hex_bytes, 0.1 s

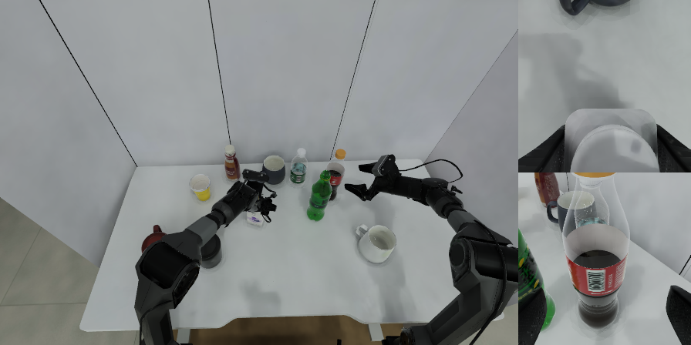R 296 679 523, -69 45 57, 63 -3 78, 88. L -22 758 472, 14 90 42, 95 0 -31, 55. Camera 844, -2 78 63, 100 2 0

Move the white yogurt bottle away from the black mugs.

8058038028008008001E38008008008008008008E5
